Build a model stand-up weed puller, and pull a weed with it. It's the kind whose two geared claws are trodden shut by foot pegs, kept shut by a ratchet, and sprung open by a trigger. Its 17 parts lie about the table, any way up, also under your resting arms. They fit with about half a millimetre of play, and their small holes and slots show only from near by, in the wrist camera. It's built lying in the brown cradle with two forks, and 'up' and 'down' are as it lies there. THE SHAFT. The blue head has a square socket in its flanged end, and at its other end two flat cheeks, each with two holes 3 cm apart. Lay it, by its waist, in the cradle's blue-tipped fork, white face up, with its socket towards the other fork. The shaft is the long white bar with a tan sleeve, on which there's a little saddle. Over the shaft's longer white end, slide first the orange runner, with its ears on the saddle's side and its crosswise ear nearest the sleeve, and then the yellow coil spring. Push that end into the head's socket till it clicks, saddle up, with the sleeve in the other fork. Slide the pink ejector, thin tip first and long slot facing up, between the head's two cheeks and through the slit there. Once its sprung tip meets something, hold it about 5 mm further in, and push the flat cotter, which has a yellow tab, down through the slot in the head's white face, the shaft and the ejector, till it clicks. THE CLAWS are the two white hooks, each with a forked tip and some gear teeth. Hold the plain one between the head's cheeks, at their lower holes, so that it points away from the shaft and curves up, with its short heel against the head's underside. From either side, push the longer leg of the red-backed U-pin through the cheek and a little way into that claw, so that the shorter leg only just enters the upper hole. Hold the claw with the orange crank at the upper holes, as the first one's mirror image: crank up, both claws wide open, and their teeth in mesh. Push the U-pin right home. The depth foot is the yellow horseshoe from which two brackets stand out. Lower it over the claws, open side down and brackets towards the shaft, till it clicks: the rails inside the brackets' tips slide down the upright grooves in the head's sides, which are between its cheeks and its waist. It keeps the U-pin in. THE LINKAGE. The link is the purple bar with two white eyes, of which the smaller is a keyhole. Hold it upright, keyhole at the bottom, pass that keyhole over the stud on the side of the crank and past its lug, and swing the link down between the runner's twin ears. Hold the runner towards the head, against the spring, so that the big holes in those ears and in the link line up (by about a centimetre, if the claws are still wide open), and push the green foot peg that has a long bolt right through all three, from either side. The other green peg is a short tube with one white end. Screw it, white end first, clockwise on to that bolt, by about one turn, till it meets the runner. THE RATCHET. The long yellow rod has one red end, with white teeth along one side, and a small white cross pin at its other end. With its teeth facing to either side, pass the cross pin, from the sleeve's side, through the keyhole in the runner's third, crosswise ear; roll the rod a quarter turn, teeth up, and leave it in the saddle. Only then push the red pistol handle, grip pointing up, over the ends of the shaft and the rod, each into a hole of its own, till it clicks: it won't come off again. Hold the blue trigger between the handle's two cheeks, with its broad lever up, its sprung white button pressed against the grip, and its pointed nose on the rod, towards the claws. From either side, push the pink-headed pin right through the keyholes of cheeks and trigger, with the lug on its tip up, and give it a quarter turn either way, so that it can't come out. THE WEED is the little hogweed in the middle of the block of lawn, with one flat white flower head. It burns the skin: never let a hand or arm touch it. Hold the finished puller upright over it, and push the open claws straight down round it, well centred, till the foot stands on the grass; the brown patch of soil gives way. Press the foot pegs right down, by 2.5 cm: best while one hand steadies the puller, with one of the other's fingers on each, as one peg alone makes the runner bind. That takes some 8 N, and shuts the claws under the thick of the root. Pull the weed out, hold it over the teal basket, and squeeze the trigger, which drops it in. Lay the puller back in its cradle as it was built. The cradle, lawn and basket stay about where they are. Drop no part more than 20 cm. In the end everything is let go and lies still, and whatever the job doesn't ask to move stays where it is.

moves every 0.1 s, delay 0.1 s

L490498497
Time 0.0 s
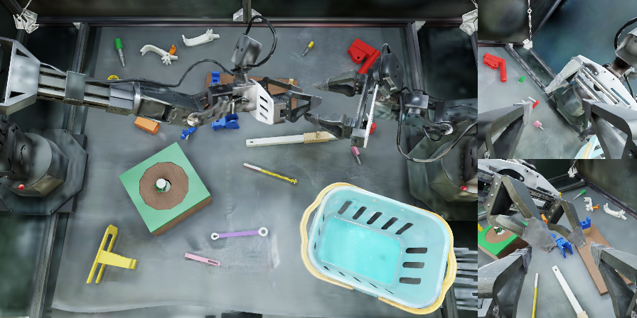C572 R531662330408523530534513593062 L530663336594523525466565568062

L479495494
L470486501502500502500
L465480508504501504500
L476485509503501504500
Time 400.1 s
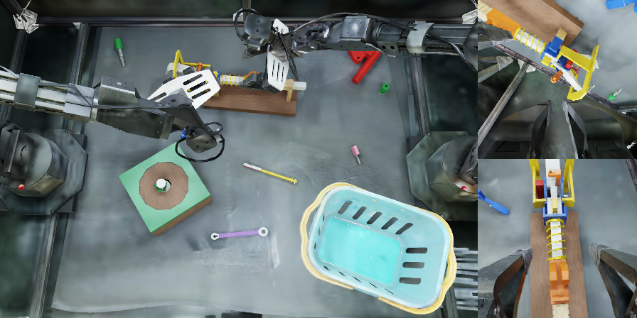C572 R497689362427567513513495599061 L472679351505565575588462527012

R505496501499501504500 L510498490496496492500
R504497500499501504500 L510498490496496492500
R504496500499501503500 L508498491498498494500
R503497500 L506498494499499496500
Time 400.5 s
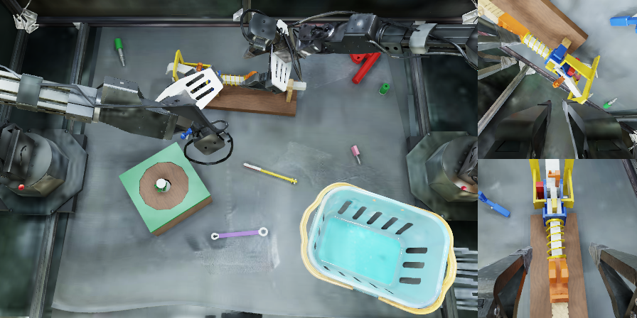C572 R498689363424564513513495599061 L475679349506568573584457534012

R503497499 L505498496499500497500
R503498500 L504497497
R503498499 L504498496
R502497499 L504497497
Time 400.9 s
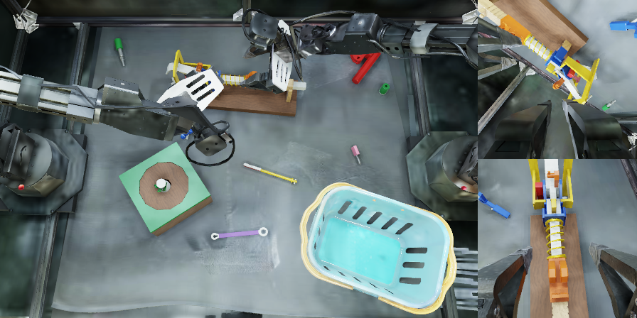C572 R498689363424563513513496599061 L475679348506569573583456535012

R502497499 L504497497
R502497499 L504497497
R502497499 L503497497
R502497499 L503497498
R502499500 L503497498
L504497498
L503497498
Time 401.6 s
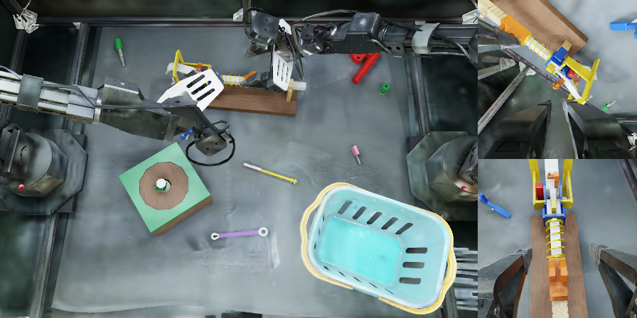C572 R498688363424563513513496599061 L475679348506569572583456535012

L503498497
L504497497
L504497498
L503498497
L503498497
L504497497
L504497497
L504497497
L504497498
L504497498
L502498498
L502498498
L502498498
R502499500501500503500 L508498491497496493500
R504499500501499506500 L513498485493492487500
R506500500501499509500 L516498480491490484518
R507499501500499510500 L517498479490489484518
R504499501499501507500 L517498478490489485511
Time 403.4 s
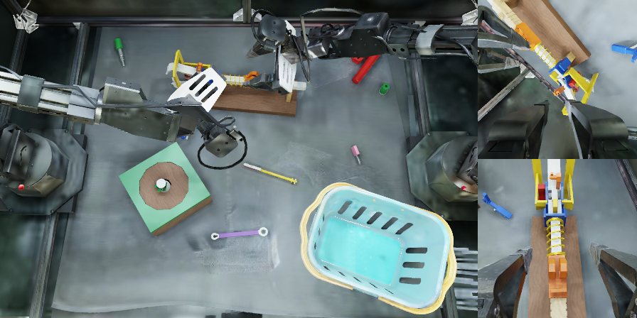C572 R500688362419557512511494599061 L479678344509573568571448547024

R502499500498501504500 L518498477490489485500
L517498476489488485500
L518498475488488486500
L519500472487488487500
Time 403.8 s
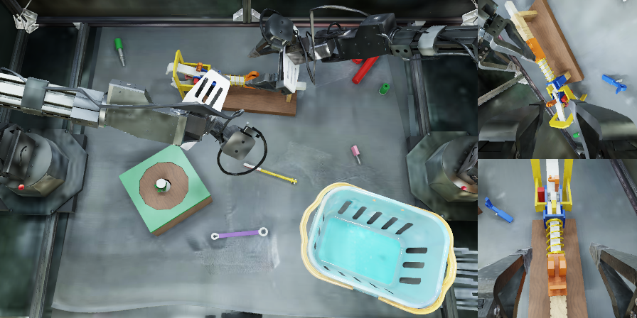C572 R501688362416553512512496599061 L485677336513579560553444563029

L519502470487488488500
L518506465486488490500
L518509462485487492500
L512506473490492495500
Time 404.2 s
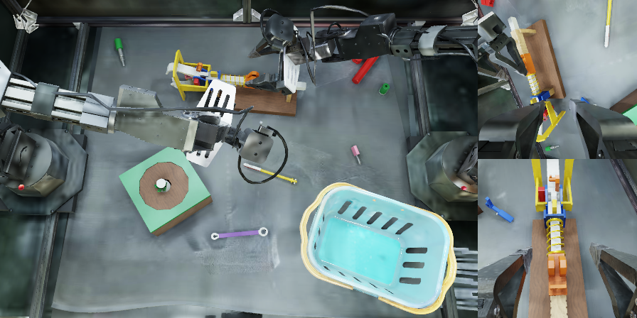C572 R501688362416553512512496599061 L491679327515586549534450579029

L511508473491493497500
L511512468489492497500
L511513466489492498500
L510513464488493499500
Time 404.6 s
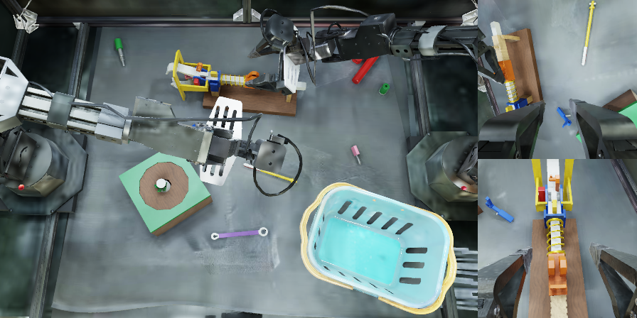C572 R501688362416553512512496599061 L494683317513591539523459588029

L510513463488492500500
L510514462488492500500
L509514460488492501500
L508513459488491501500
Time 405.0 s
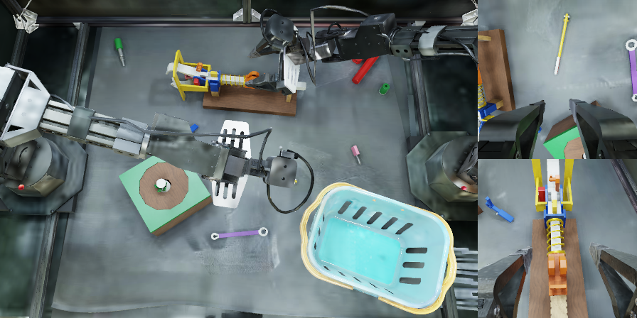C572 R501688362416553512512496599061 L497689305508596527514472595029

L507513459489491501500
L506512459489492502500
L505512457488492502500
L505512458488492502500
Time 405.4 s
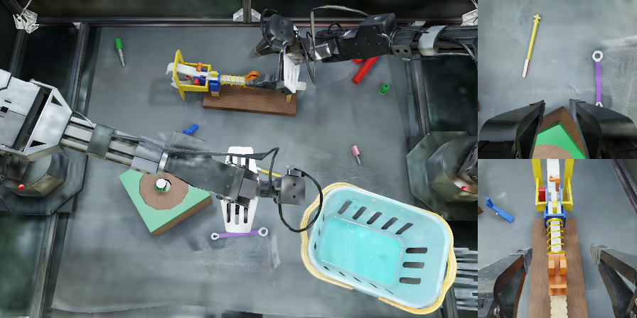C572 R501688362416553512512496599061 L499695292503599515503485599029

L504514460489492502500
L503515465491493503500
L502513470493495502500
L502509475494496501500
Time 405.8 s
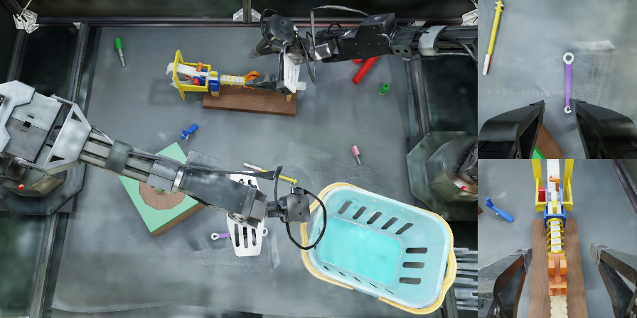C572 R501688362416553512512496599061 L500702280497600504493496600029

L502504484496498500500
L502504490
L502506495
L502507496
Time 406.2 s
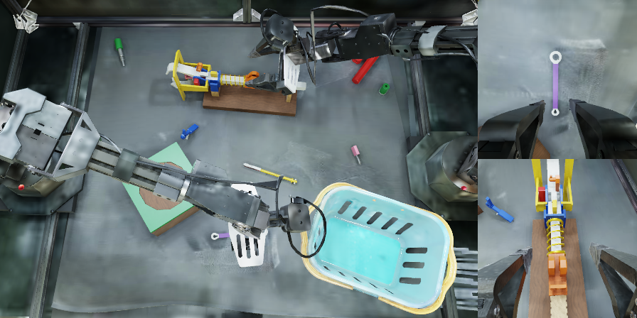C572 R501688362416553512512496599061 L500705276495600500490500600029

L500508497
L498508497
L498508497
L497508497
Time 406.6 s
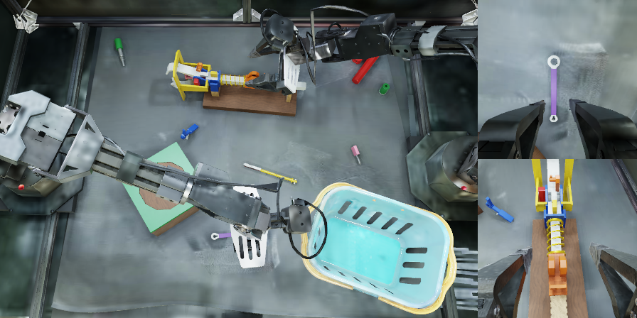C572 R501688362416553512512496599061 L501708276496600499490500600029

L497508497
L497504497
L497501498
L497500497
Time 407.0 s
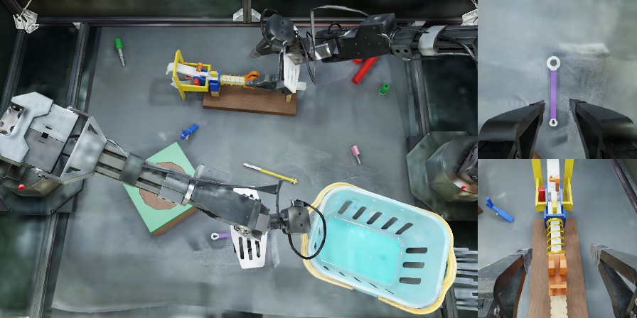C572 R501688362416553512512496599061 L501710275496600499490500600029

L497500497
L498499498
L498498499
L498498499
L499497498
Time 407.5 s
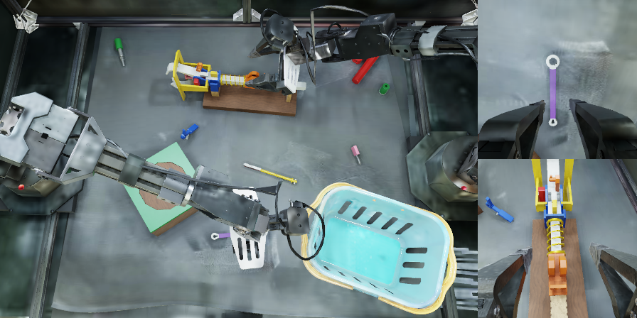C572 R501688362416553512512496599061 L500711275496600499490500600029

L500498498
L500498498
L500497498
L500497499
L500497499
L500498499
L500498499
L500497499
L500498499
L500498500
L500497500
L500497500
L501497500
L501497500
L501497500
L501497500
L501497500
L501500501
L500503502
L500505503
L500506504
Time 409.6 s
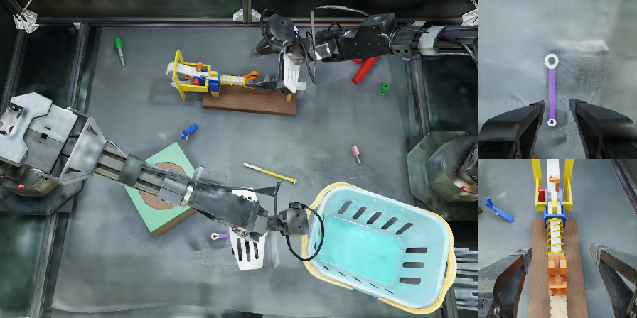C572 R501688362416553512512496599061 L500712275496600499490501600029

L500507505
L500507504
L499508505
L499510506
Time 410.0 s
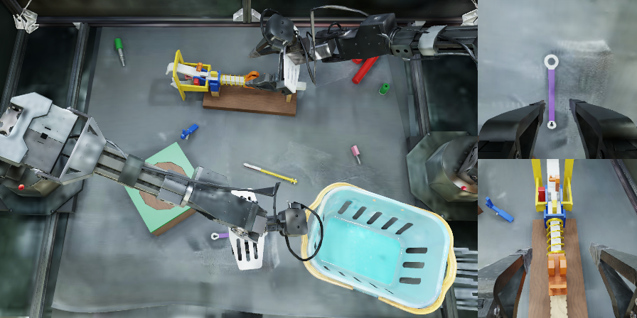C572 R501688362416553512512496599061 L500713275497600499490501600029

L499509506
L499510507
L499512508
L500512508
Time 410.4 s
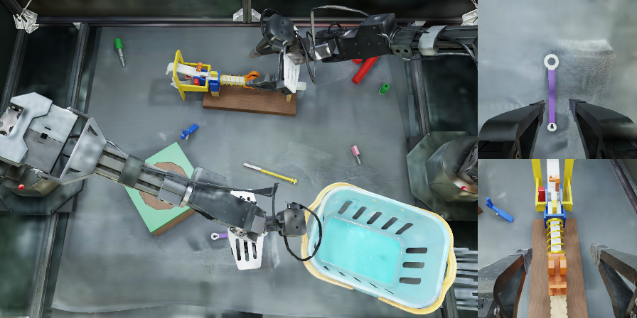C572 R501688362416553512512496599061 L500714275498600499491501600029

L500513508
L499515508
L499515507
L499515506
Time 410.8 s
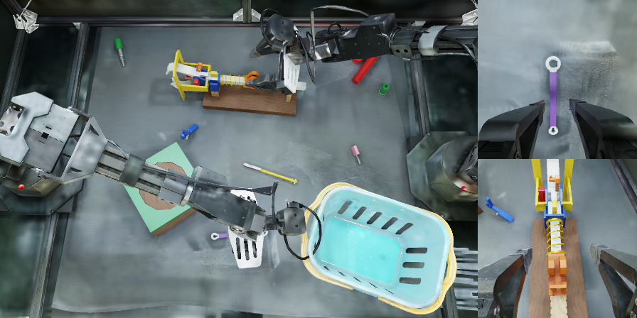C572 R501688362416553512512496599061 L500716276498600498490501600029

L499516506
L499516506
L498513506
L498511507
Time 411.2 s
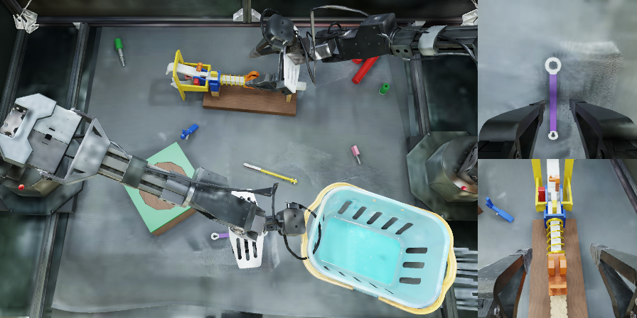C572 R501688362416553512512496599061 L500718276498600498490501600029

L498510507
L498510506
L498510507
L499510506
L498510506
L498510506
L498509506
L498509506
L499508506
L499507505
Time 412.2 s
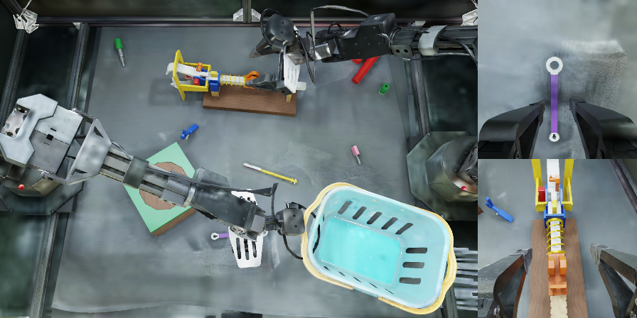C572 R501688362416553512512496599061 L500719276498600499490501600029

L499505503
L499505502
L499505502
L499505503
L499505503
L499505503
L499505502
L499505503
L500500500
hold
L500500500
L501499500
L502498500
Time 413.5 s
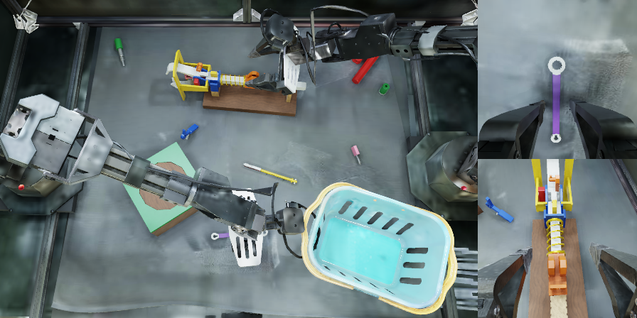C572 R501688362416553512512496599061 L500719277497600499490501600029

L502499499
L503499499
L503499499499500499471
L503499500500500499471
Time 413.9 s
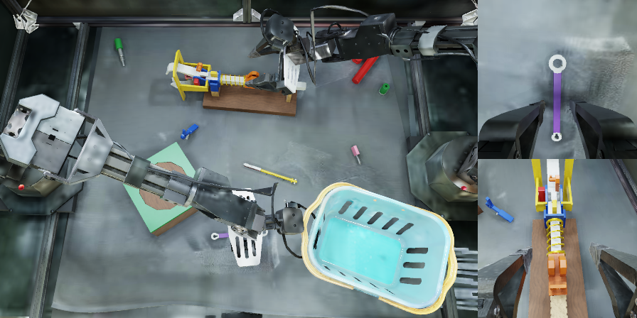C572 R501688362416553512512496599061 L499720277496600499490500600023

L503499499500500499484
L502499499500500499493
L502499499500500499493
L502498499500500499493
L502498499
L502498499
L502498499
L502498499
L501498499
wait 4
L502499499
hold
hold
L501498498
L501498498
L501498498
L502498499
L502498499
L502499499
hold
hold
L502498499
L502498499
L501500499
hold
hold
L501482501
L501466501
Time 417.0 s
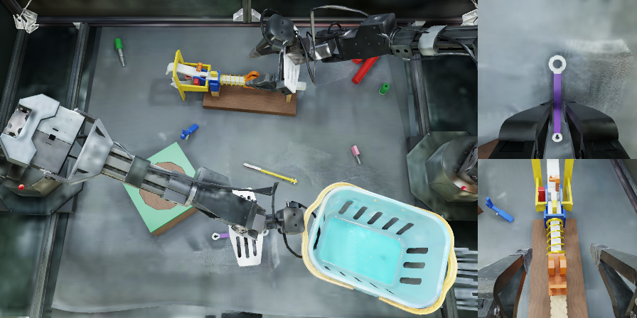C572 R501688362416553512512496599061 L500719277497600499491500600008

L501448503
L502437504500499498493
L499440516504493498493
L498446528508488497493
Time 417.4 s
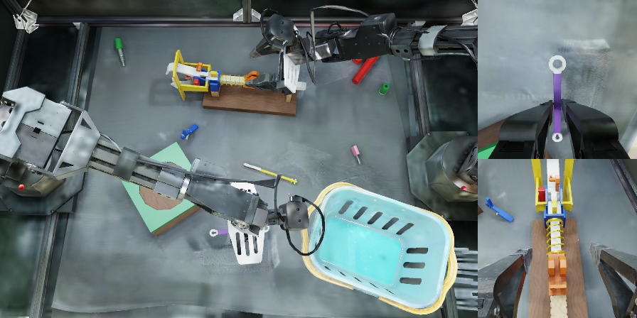C572 R501688362416553512512496599061 L499704278496600500490499599008

L497462537511484496493
L497475541512482496493
L495485542513482496493
L492491542514482496493
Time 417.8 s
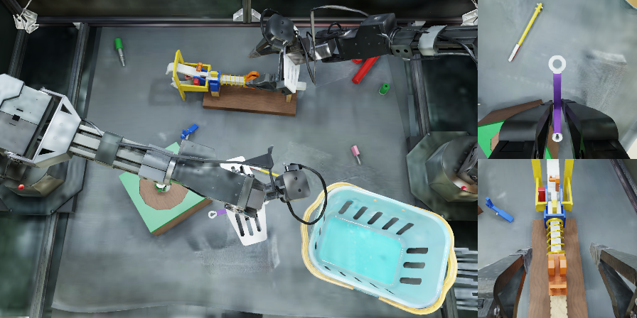C572 R501688362416553512512496599061 L499693289499599513471488595008

L491493542514483495493
L490492542514483495493
L490491542514483494493
L490491542514483493493
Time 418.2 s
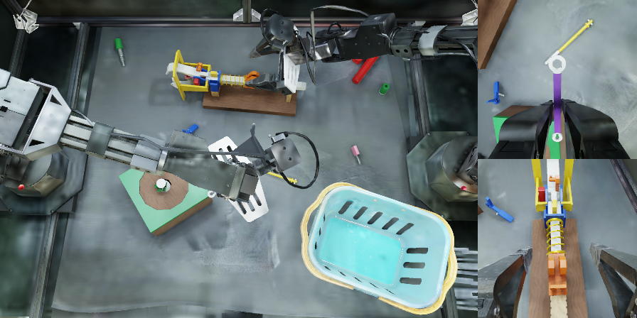C572 R501688362416553512512496599061 L497690303501596528450476583008

L490491541515484492493
L489489541515484492493
L488488541515485491493
L488488541515485491493
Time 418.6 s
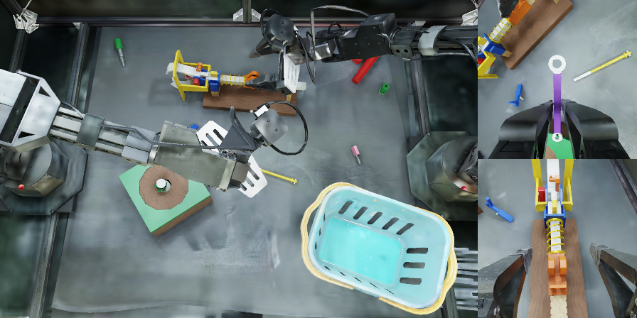C572 R501688362416553512512496599061 L494687316503590544432469567008

L487489539515486491493
L485490539515486492493
L482491537516486492493
L481492535517486492493
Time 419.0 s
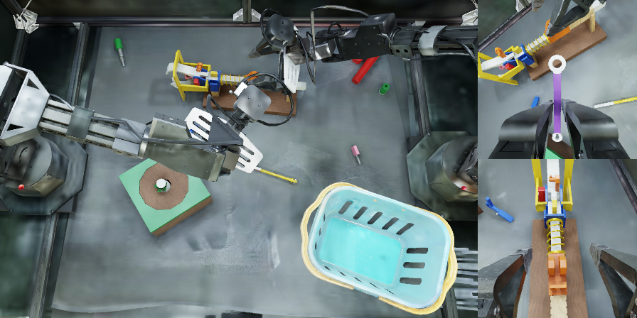C572 R501688362416553512512496599061 L490683328504580559418469548008

L480493532518487493493
L479493531519488493493
L478494529520489494493
L478493526520490494493
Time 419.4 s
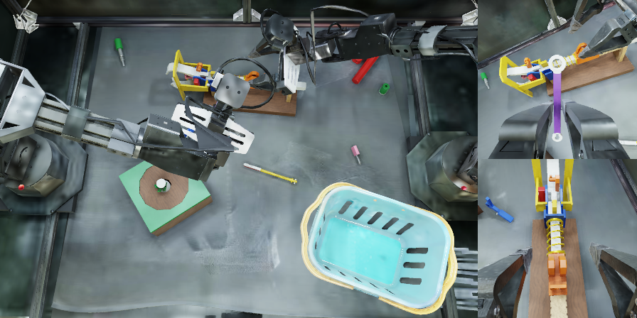C572 R501688362416553512512496599061 L484680338502566575408471527008

L479492523520491493493
L481492521521493493493
L483490519521495492493
L484489516521496491493
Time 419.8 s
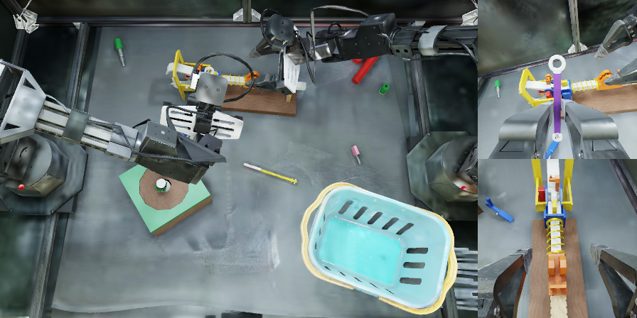C572 R501688362416553512512496599061 L478677346499548588403478510008

L486489512521498490493
L488488510521500490493
L490488507520502490493
L492489506519504490493
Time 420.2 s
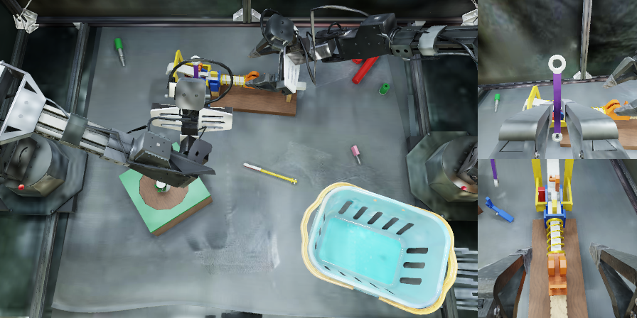C572 R501688362416553512512496599061 L473672350502527596400493504008

L493492509518505490493
L494495512516505492493
L495499510511504496493
L495503511507501500493
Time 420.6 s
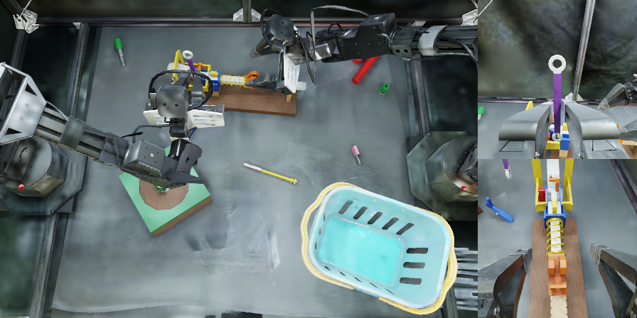C572 R501688362416553512512496599061 L472669352510508599401508509008

L495506511504500503493
L495507512503499503493
L495507512502499503493
L495508511502499503493
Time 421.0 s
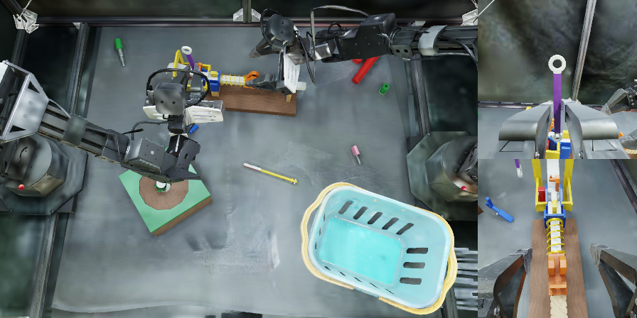C572 R501688362416553512512496599061 L472669355511505599401510510008

L495508510502499503493
L495507508502499503493
L495506506501499503493
L496506504501500503493
